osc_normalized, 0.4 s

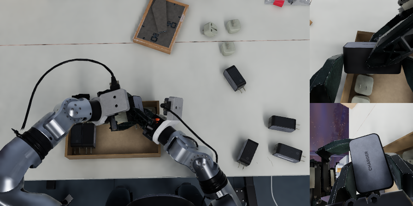R 305 53 107, 68 68 -25, 20 -51 -84, 40. L 302 66 119, 21 -72 -66, -98 -19 -11, 66. Camera 54 11 917, 31 -1 -95, -2 -100 0

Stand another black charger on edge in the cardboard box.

[-0.005, 0.000, -0.002, 0.000, 0.000, 0.000, -0.29, 0.000, 0.000, 0.000, 0.000, 0.000, -0.001, -0.38]
